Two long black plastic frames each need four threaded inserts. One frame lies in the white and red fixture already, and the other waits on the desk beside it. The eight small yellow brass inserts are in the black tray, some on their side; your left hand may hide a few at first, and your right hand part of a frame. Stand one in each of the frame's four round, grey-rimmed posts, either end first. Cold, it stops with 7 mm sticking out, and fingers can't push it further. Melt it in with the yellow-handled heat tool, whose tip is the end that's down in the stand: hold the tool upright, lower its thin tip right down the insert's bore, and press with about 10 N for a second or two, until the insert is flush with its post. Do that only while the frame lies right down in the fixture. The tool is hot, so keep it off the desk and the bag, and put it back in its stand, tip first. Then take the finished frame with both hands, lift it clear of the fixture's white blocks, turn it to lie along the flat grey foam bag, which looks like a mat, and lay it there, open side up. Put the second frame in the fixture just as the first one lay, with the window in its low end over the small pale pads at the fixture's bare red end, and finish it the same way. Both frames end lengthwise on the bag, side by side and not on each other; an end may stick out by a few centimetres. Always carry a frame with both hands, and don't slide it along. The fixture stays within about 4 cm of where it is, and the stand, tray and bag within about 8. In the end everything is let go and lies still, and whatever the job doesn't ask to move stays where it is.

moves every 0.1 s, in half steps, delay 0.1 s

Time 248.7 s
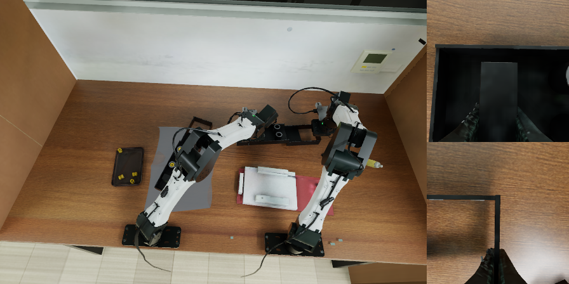C558 R618720397505596527600494503003 L541718393503587550600494503023

R504404416518502499498 L502408428514504499490
R503410402518502499498 L497414414514502499490
R501422400516500501498 L495422408514500499490
R499430402516500501498 L491428406512498501490
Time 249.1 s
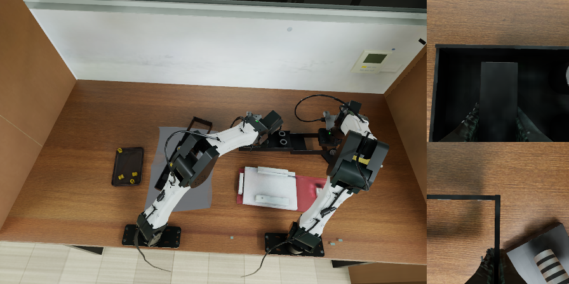C558 R620716380506596526600495497003 L543714381506587549600495496023

R499434402516500501498 L491430408512498501490
R499436402516500501498 L491432408514498501490
R499438404518500501498 L491436408514498499490
R497442404516500501498 L491438408512498501490
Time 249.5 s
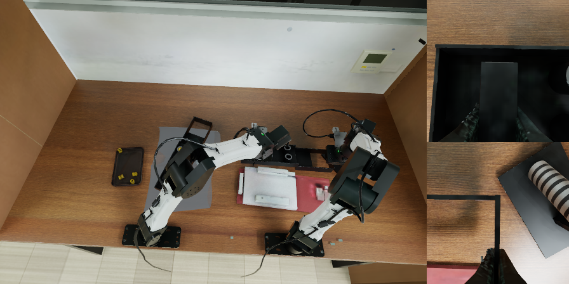C558 R621714356505597525600498491003 L545709362506588548599498490023

R497444400514500501498 L491442406512498501490
R499446400514500499498 L491446406512498499490
R497452408516500497498 L491454410512498499490
R495460414516500499498 L490460418510498499490
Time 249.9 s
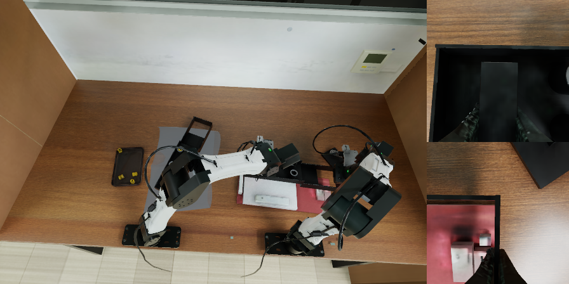C558 R622712335503597524599500485003 L546705345506588547599501485023

R495482448514496497498 L487484447510496497490
R495498478516494495498 L486506469510494495490
R494516502514494495498 L485526489512492495490
R497522510514494495498 L488532497512494495490
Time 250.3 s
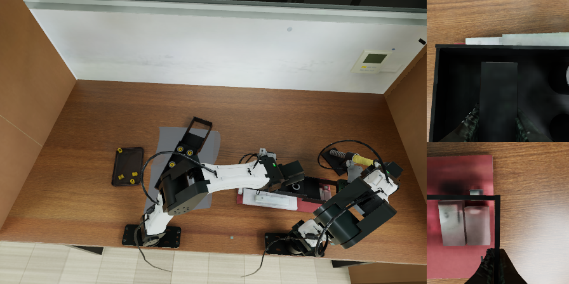C558 R622717325503597524599501483003 L546709337506588547599502483023

R497506516514492497498 L488514503510492495490
R497492516512492497498 L488498503508494498490
R499480518512494497498 L492488502508494498490
R501478516512494497498 L494486502508494496490
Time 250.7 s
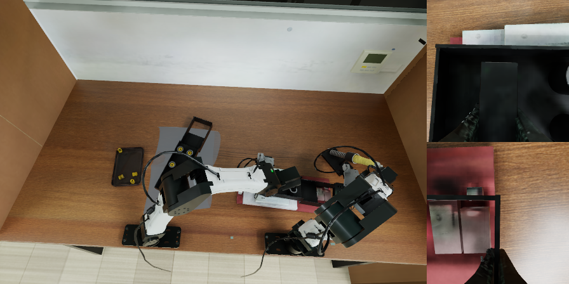C558 R621721325503597525599501484003 L546713336506588548599502483023

R501476516512494497498 L494486504508494496490
R501476516512494495498 L494486502508494496490
R499478516510494497498 L492486504508494498490
R499478514510494497498 L492484504506496498490
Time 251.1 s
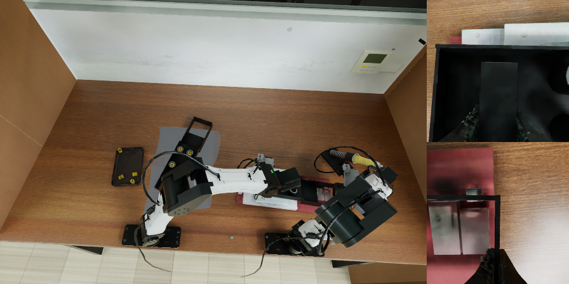C558 R621721325504597526599500484003 L546713336506587548599502484023

R499478514510496497498 L492484506506496498490
R499478514510496497498 L492484506506496498490
R499478514510496497498 L492484506506496498490
R499478514510496497498 L492484506506496498490
R499478512510496497498 L492484506506496498490
R499478512508496498498 L492484506506496498490
R499478512508496498498 L492484506506496498490
R499478512508496498498 L492484506506496498490
R501478512510496497498 L492484506506496498490
R501478512510496497498 L492484506506496498490
R499478512508496498498 L492484506506496498490
R499478514508496498498 L492484506506496498490
R501480512508496498498 L494486506
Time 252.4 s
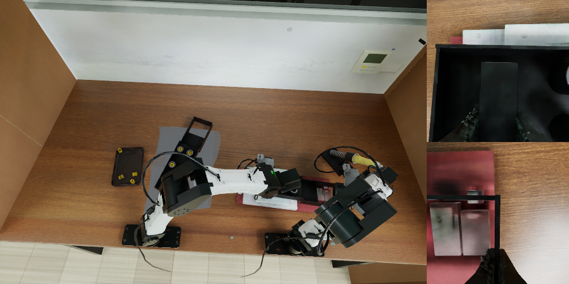C558 R621720326504596527599501485003 L546713336506587550599502485023

R501482510506496498498 L494488506
R501482510506496498498 L494488506
R501482510506496498498 L494488506
R501482510506496498498 L494488504
R501482510506496498498 L494488506
R501482510506496498498 L494488506
R501482510506496498498 L494488506
R498498504 L494504500
R496516500502498498498 L496520496
R492522498502496500498 L492526492
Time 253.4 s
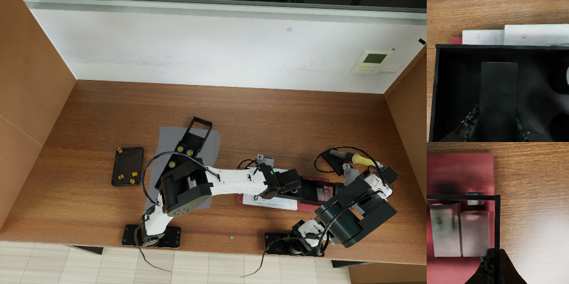C558 R621721326504596528599500485003 L546714336506586550599501485023

R490524499502496500498 L490526493502494500490
R492516502 L492518496
R492514502 L492516498
R492514504 L494516502
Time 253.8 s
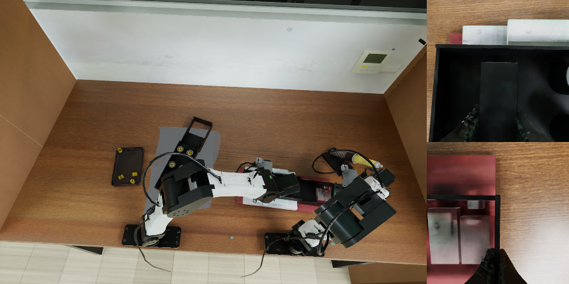C558 R621722327505595530599499487003 L545715335506585553599501487023

R492516506 L494516506
R493516510 L495518510
R493516512 L495518514
R493516514 L497518518
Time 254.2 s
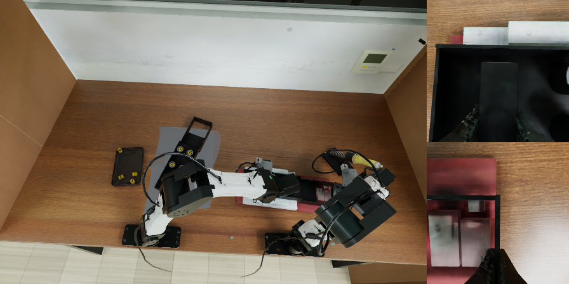C558 R621722328505595531599499487003 L545715336506584553599501487023

R495516516 L499518518
R497516516 L499518518
R499512514 L501516518
R500502508 L501508514
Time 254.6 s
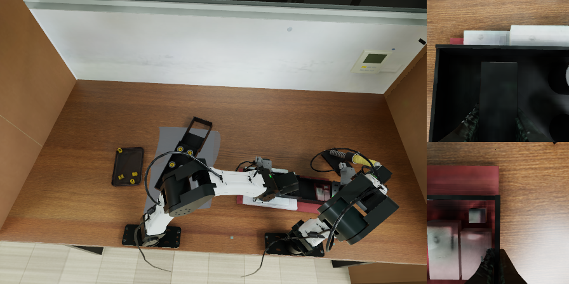C558 R621724330504595530599500487003 L545717337505585553599502487023

R500500508 L501506514
R500504506502500500498 L501510510500500498490
R500508506 L500514508502500498490
R498514502506500500498 L498518506504498500490
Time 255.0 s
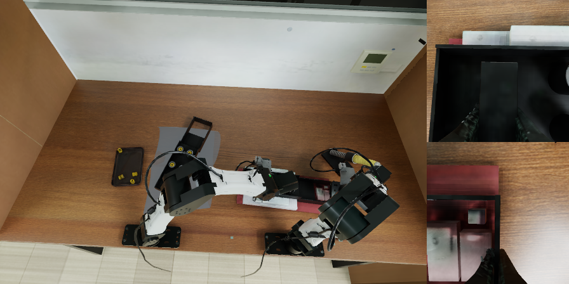C558 R621725330504595530599499487003 L545718337506585553599501487023

R496516500508500500498 L496518504508498500490
R494514500506500502498 L496514504506498500490
R494510498 L496512504
R496508498 L496512504
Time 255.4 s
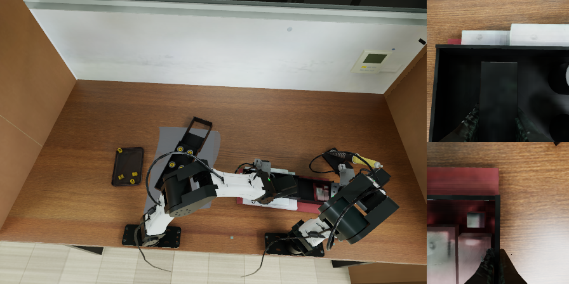C558 R621726330505594534599500487003 L545719337506582556599501487023

R496508498 L496512504
R500508496 L500512504
R504508496 L504512502
R508508496500500500498 L508512502
R510508495 L512512501500500500490
R512510495 L516512501
R514508495 L518512499
R516510495 L522512499
